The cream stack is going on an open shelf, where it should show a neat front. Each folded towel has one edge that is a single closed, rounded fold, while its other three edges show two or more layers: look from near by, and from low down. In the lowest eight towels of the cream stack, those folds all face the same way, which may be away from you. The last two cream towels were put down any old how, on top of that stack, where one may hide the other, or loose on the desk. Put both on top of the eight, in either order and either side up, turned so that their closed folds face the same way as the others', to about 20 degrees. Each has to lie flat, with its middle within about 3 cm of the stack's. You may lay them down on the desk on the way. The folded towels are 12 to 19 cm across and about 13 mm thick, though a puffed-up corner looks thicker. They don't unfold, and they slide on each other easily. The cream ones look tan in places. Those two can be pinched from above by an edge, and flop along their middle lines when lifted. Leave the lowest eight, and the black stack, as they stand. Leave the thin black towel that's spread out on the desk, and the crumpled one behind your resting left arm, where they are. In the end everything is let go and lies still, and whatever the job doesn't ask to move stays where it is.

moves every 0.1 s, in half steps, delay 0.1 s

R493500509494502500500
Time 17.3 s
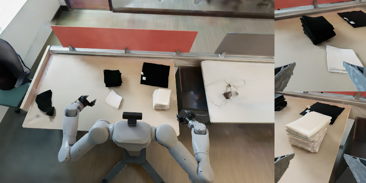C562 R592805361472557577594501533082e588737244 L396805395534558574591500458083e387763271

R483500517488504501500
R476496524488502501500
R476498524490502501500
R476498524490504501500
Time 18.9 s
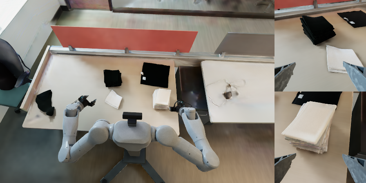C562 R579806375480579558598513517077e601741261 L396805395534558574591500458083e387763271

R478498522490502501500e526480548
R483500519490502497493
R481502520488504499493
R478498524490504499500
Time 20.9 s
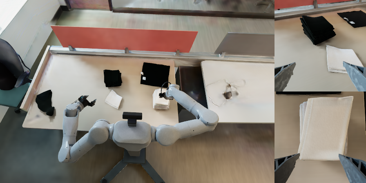C562 R559806396491597523599512488064e608723318 L396805395534558574591500458083e387763271

R479504520490506497500
R480502522490506497500
R480500522490506497500
R484500521492506497500
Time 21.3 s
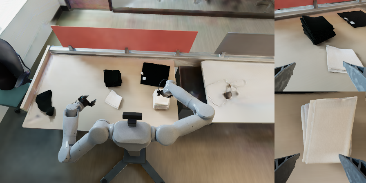C562 R556806399494599516598509483064e604721327 L396805395534558574591500458083e387763271

R485500519494504496500
R489500515494504498500
R489500513494504498493
R489500513494504498493
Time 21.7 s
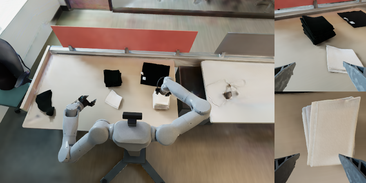C562 R553806402496599511598506479063e600720334 L396805395534558574591500458083e387763271

R489500513496504498500
R491500513496504496500
R491500511
R491500511496502498500e491512515
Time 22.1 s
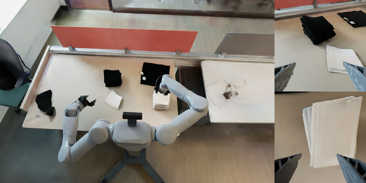C562 R551806404498600507597504476058e597719338 L396805395534558574591500458083e387763271

R493500509e493514513
R491504507496502500500
R492502505
R492500507496502498500
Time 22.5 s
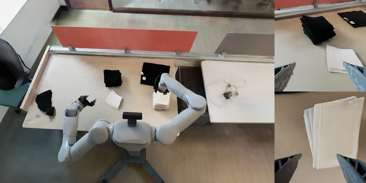C562 R550806406498600505597503474058e595720341 L396805395534558574591500458083e387763271

R492500507
R493500509498502498500
R492500507496504498500e491514513
R493500509e491516513
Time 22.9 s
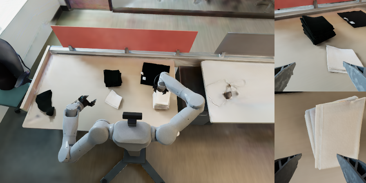C562 R549806407500600502596501473058e593720344 L396805395534558574591500458083e387763271

R491504507496502500500
R494504504
R496500504
hold
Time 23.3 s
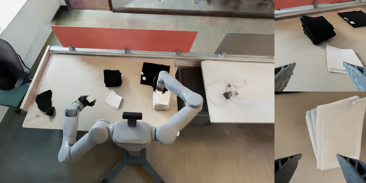C562 R548807408500600500596500472058e591722346 L396805395534558574591500458083e387763271

hold
hold
R498512502498502500488
R498524502498500500488
R496532500500500500494
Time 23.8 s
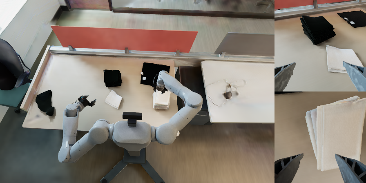C562 R547808409500600500596500471049e591722346 L396805395534558574591500458083e387763271

R500534498
R500532498
R500530500
R500528500e500528502
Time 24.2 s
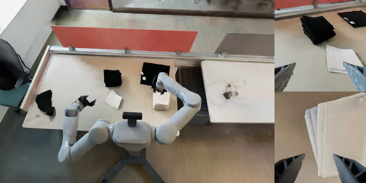C562 R547814409500600500596500471046e590725347 L396805395534558574591500458083e387763271

R500518498e502528498
R498516498498500502493
R502518500500500502493
R502520500
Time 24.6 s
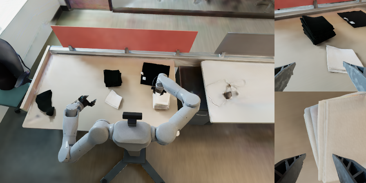C562 R547817409500600500596500472042e590729348 L396805395534558574591500458083e387763271

R500518498
R502516500
R502514500
R502514500e498522500
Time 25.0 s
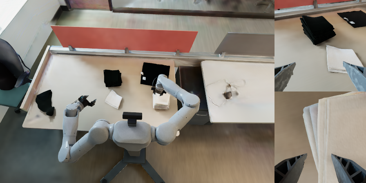C562 R546820409499600500596501472040e590731348 L396805395534558574591500458083e387763271

R500514500e498524500
R500514498
R502512500
R500506502
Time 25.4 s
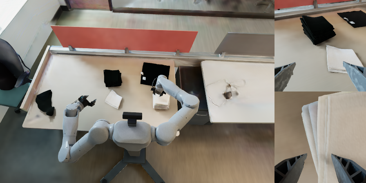C562 R546823409500600500596500472040e590733348 L396805395534558574591500458083e387763271

R500506500
R500508500
R500510500
R500512500e498520500
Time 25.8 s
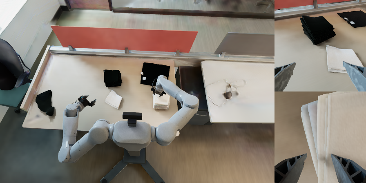C562 R546824409499600500596501472040e590734348 L396805395534558574591500458083e387763271

R502512500e498520498
R500514498
R504512498
R504510498
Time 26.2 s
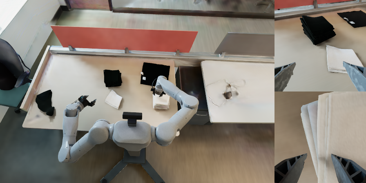C562 R546826409499600500596501472040e590737348 L396805395534558574591500458083e387763271

R502506500498500498460
R502504500498500498460
R498504498500500500476
R500504496500500500492
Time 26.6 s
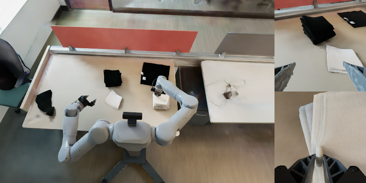C562 R546826410500600500596500472009e589737348 L396805395534558574591500458083e387763271

R502504496500500500492
R502504496498500500492
R502502498
hold
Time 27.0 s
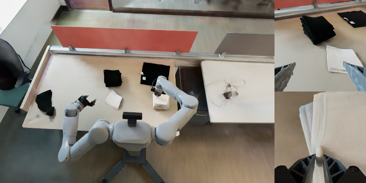C562 R546826409500600500596500472009e589737348 L396805395534558574591500458083e387763271

hold
hold
R500490496500496500492
R502478494500492500492
R500468496502490500492
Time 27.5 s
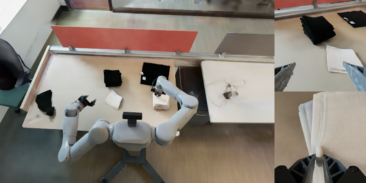C562 R547826408500600499596500473009e589737348 L396805395534558574591500458083e387763271

R500462502504492500492
R498468504504494500492
R500476498502480502492
R499478490502466502492
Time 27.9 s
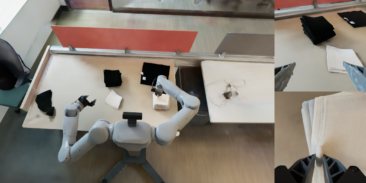C562 R547821407501600499598499481009e591734346 L396805395534558574591500458083e387763271

R503482490502464502492
R503484488502462502492
R505488488502462502492
R505490488502462502492
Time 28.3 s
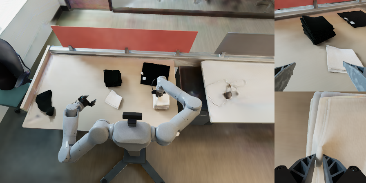C562 R548820403501600499600499509009e593733344 L396805395534558574591500458083e387763271

R507492487502464502492e506450496
R507494485502464502492e491404509
R519484492504462498492
R516480499504460498492
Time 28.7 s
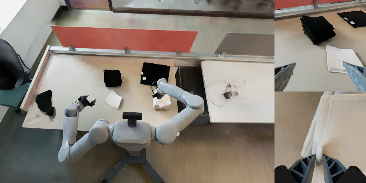C562 R549821399499600499593501536009e594724343 L396805395534558574591500458083e387763271

R512486495502462498492e488448501
R511490493502464498492
R506490500502478500492
R504492498502480502492
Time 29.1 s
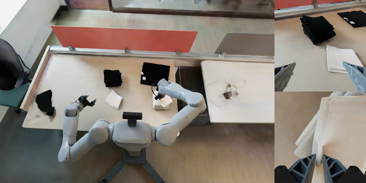C562 R552820397501600499581500559009e592715343 L396805395534558574591500458083e387763271

R508494497502474502492e488464501
R508494495500478502492e480454506
R512488503502478498492
R506490504504478500492
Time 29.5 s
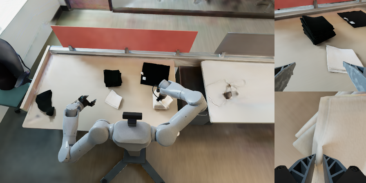C562 R555820395500600499570501571009e591710343 L396805395534558574591500458083e387763271

R504494500502480500492
R502494500500482500492e477464508
R504492502502482500492e473460510
R508490505504480498492
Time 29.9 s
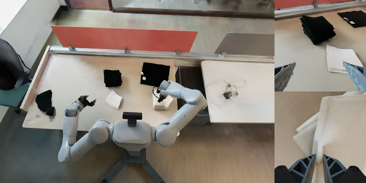C562 R556820394500600499560501580009e589706344 L396805395534558574591500458083e387763271

R506492504502480500492
R504494502500482502492
R502494502502488500492
R504492506502488500492
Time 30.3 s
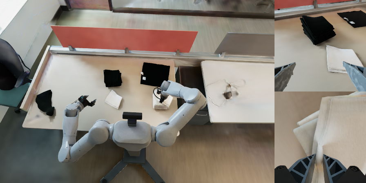C562 R558820394500600499549501587009e586703344 L396805395534558574591500458083e387763271

R504494504502482502492e488484501
R506494504502482500492e490484501
R508492503502482498492
R500492504500486500492
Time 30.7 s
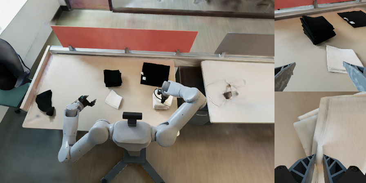C562 R560820394500600500539500592009e585701344 L396805395534558574591500458083e387763271

R498494504500494500492
R499494508
R498494506
R498494506
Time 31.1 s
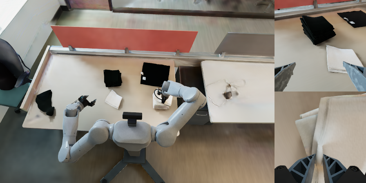C562 R560819394500600499535501594009e585701345 L396805395534558574591500458083e387763271

R496494506
R496496504
R498498504
R498498502
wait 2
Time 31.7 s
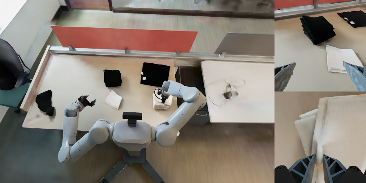C562 R560819394500600500535500594009e585700344 L396805395534558574591500458083e387763271

hold
hold
R506500500500484502492
R514498501500468502492
R522498500500466500492
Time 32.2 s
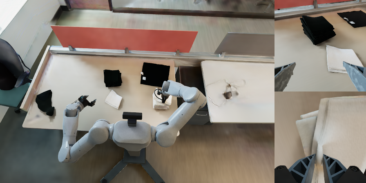C562 R560819394499600500526500597009e584700344 L396805395534558574591500458083e387763271

R522498502500466498492
R522500502500464498492
R520500504500464500492
R520500504500466500492
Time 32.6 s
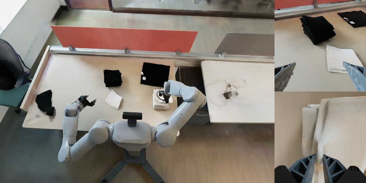C562 R563819395499600500499500600009e583698344 L396805395534558574591500458083e387763271

R520500504500466498492
R521502506500464498492
R521502508500464498492
R521502506498466498492
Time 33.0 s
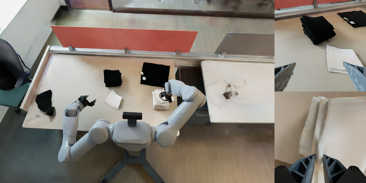C562 R566818396499600501475499597009e583698345 L396805395534558574591500458083e387763271

R518504505498466500492e504510502
R519504509500464500492e506510502
R515504509500466500492
R513502511500466500492
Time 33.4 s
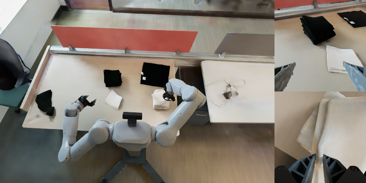C562 R570818398499600500447499585009e582699346 L396805395534558574591500458083e387763271

R513504511498464500492
R513504513498464498492
R513504513500466498492
R509504513500466500492
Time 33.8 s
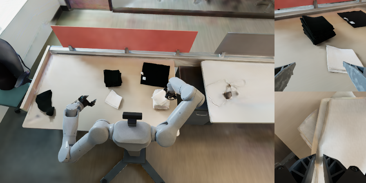C562 R572818401499600500426500567009e582700347 L396805395534558574591500458083e387763271

R507504513500466500492
R503504510500480500492
R503502508498482500492
R503502510498474500492
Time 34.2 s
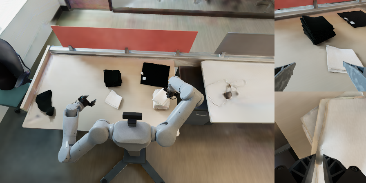C562 R573819404499600500415499552009e581701348 L396805395534558574591500458083e387763271

R503504510500478500492e506512502
R503506508500480500492e508514501
R500506506500480502492
R500506506500480500492
